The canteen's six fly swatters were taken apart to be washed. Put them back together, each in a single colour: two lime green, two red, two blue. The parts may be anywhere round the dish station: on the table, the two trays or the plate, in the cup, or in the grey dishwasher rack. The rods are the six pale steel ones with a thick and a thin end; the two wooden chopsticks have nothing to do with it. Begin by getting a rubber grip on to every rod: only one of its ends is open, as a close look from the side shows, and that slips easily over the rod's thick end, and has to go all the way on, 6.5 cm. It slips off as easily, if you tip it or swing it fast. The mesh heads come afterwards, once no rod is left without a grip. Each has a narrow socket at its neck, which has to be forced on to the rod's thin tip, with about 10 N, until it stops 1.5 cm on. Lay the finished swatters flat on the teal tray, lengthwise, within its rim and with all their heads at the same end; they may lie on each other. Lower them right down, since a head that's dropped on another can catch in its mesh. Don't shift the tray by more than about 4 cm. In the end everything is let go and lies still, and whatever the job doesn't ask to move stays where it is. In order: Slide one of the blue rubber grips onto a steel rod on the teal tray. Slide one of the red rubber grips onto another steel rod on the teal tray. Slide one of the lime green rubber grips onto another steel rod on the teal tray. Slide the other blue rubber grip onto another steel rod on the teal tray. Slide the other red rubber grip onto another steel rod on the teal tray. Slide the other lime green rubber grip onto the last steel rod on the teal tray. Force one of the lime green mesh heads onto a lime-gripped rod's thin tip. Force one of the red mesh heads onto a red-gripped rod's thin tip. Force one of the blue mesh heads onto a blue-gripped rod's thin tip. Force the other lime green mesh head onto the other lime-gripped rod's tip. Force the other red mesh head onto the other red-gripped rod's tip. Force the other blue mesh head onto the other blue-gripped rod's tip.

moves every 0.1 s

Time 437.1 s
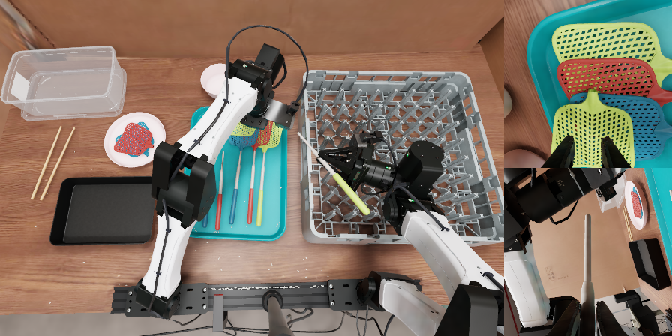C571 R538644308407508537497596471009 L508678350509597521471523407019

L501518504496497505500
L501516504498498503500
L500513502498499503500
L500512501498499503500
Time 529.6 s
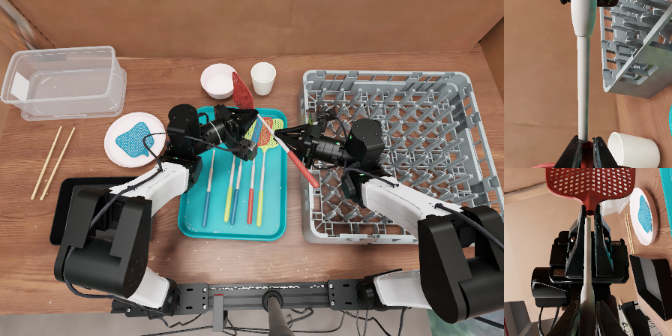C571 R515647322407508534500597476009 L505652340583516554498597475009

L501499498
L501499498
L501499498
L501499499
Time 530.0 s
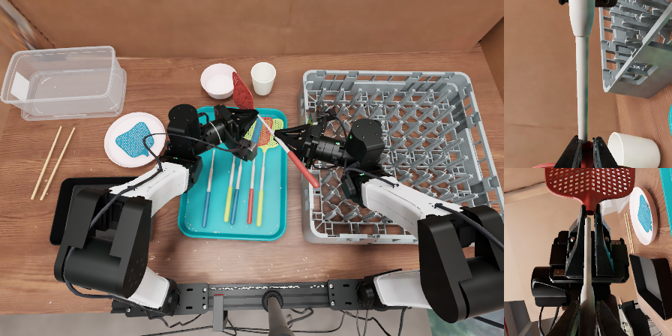C571 R515647322406508534500597476009 L505652339583516553498597475009

L501499499
L501499499
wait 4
R500500501498501500492 L500499500499501499500
R500501502497502501492
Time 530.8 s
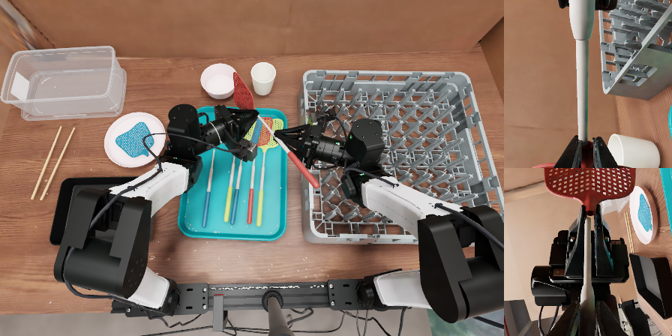C571 R515647322406508534500597476009 L506652339584516553498597475009

R501500502497502501492 L501499500498500498500
R501501502496502501492 L502499500
R501501502496502501492 L501499500497500498500
R501501502495502501492 L500499501497500498500
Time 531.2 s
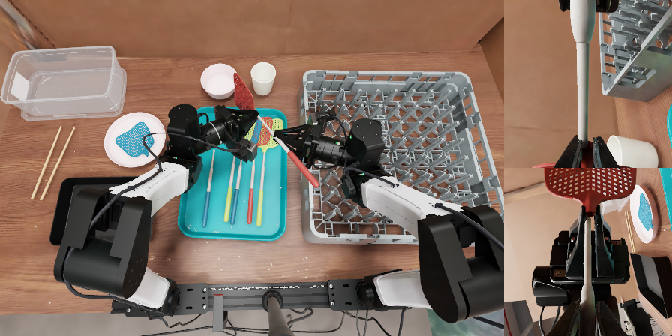C571 R515647322406508534499597474009 L506652339584516552498596474009

R501501502495502501492 L500498501498500498500
R501501502495502501492 L501498500498500498500
R501501502495502501492 L501498500
R501501502495502501492 L501498500
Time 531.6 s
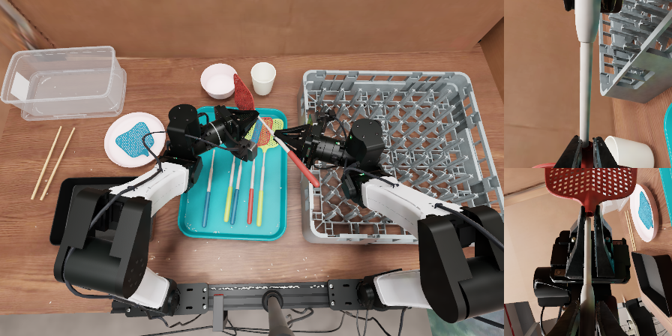C571 R515647322406508534498596472009 L506652339584516552500596471009

R501501502497502501492 L501498499500501499500
R501500502 L501498499
R501500502500502499492 L501498499502502500500
R501500502 L502498498502502500500
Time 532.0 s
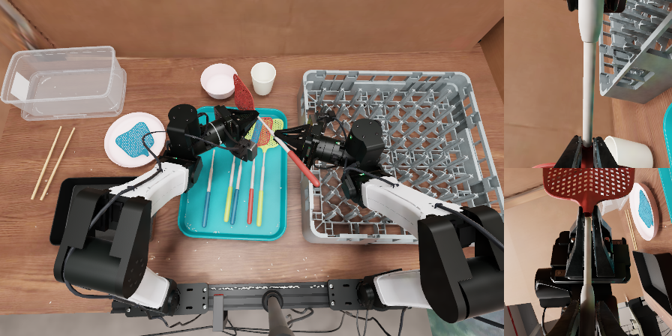C571 R515647322406509534498595470009 L506652339584516552500596470009

R500500502 L503498497502503500500
R500499501502501500492 L503498497502503500500
R500499502 L503498497502503500500
R501499503501502499492 L503498497502503500500
R501500503 L503498497502503500500
R500499502 L504498496501503500500
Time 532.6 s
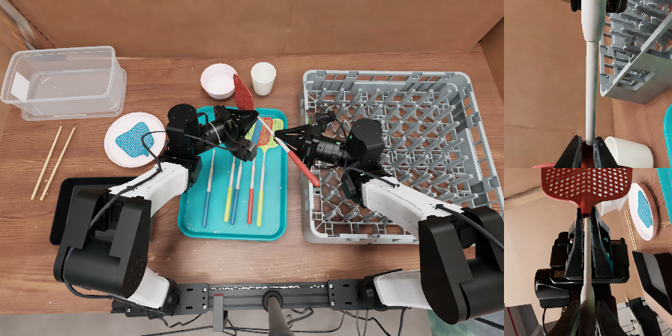C571 R515647322406509534498595469009 L505652339584516551500596471009

R500499502 L503498496501503500500
R501500503 L503498497501503500500
R501500503 L503499497
R501501503 L503499497
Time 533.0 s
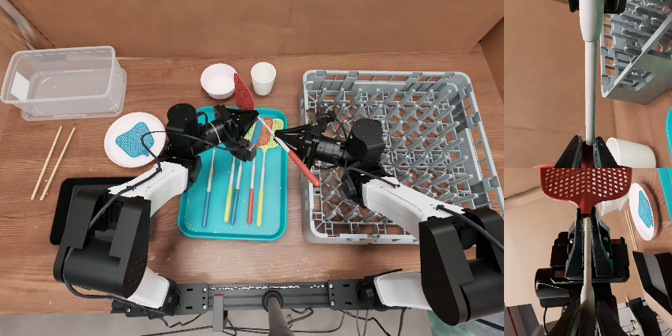C571 R515647322406509534498595469009 L506652339585515551500596472009

R501501503 L503500497
R501501503 L503500497
R501501503 L503500497
R501501503 L503500497
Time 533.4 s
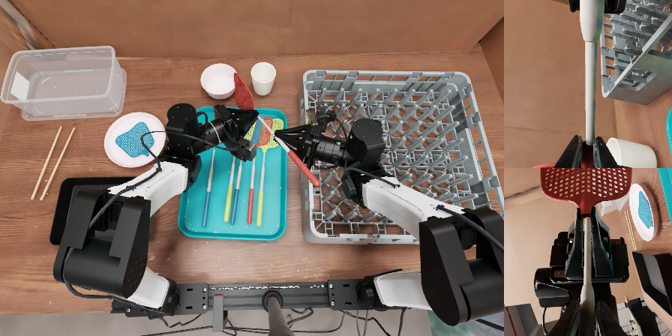C571 R515647322406509534498595470009 L506652339585515551500596472009

R501501503 L502500497
R501501503 L502500497
R501501503 L502501497
R501501503 L502501497
R501501502 L502501497
R501501502501501500492 L501501499500501500500
L501501500501500500500
R500501502503500499492 L500501500502500501500
R500501501505500499492 L500501500503500502500
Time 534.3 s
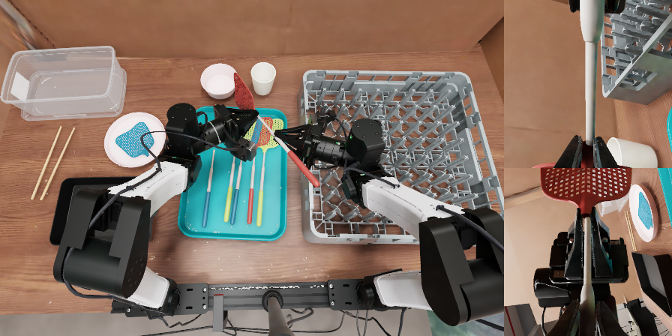C571 R515647322407509534499596471009 L505652339585515551499596473009

R500501502506500498492 L500501500503500502500
R500501502506500498492 L500502500503500502500
R500501501507500498492 L500502500503500502500
R500501501507500498492 L500503500503500503500
